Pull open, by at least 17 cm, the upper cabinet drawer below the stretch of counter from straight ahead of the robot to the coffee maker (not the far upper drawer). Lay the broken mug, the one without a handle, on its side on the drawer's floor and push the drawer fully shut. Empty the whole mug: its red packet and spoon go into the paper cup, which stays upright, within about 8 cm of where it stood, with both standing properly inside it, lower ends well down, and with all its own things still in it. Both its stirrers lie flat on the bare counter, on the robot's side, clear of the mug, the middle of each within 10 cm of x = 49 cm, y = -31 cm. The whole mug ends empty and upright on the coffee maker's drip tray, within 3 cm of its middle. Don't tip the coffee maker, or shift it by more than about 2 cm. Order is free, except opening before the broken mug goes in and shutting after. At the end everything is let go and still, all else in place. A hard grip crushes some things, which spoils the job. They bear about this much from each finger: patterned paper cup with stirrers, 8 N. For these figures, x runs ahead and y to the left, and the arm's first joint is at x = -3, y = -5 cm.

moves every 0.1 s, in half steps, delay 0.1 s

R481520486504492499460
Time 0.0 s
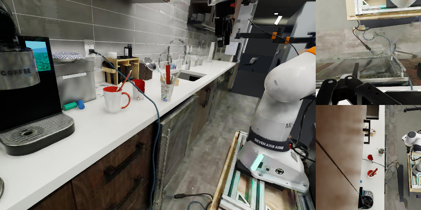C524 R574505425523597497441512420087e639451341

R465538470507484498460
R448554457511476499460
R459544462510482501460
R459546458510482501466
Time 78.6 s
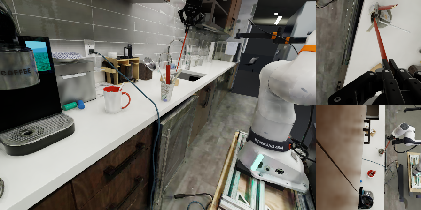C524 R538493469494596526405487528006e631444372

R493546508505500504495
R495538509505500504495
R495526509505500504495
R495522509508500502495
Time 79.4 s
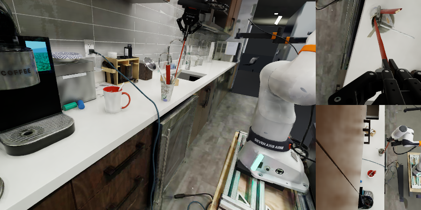C524 R537501469494597525405486528006e631444372

R496518511508502502495
R496512511508502502495
R496508511508502502495
R496506511508502502495
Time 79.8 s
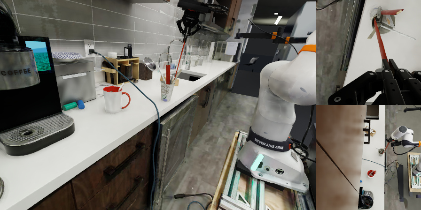C524 R537502470493596526405486527006e631444372

R498506508506502502495
R499504504
hold
hold
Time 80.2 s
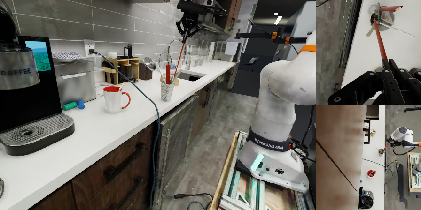C524 R537503471493596528405485528006e632444372

hold
hold
hold
hold
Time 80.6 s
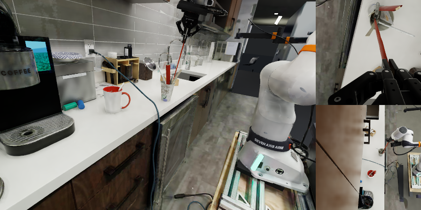C524 R537503471493596528405484528006e632444372

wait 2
R500508500
R500516500
R499520502
R499524504
R499524504
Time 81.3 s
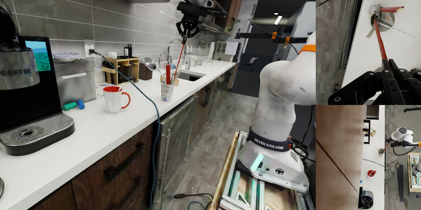C524 R537505471493596528405485528006e632444372

R498524506
R498524506
R498524506
R498524508
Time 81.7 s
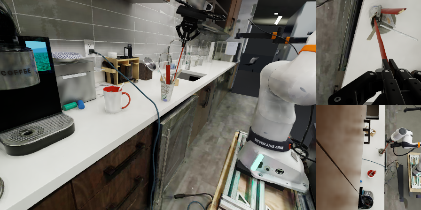C524 R537509471492596528405484527006e632444372

R500522508
R500518508
R500518508
R497520510
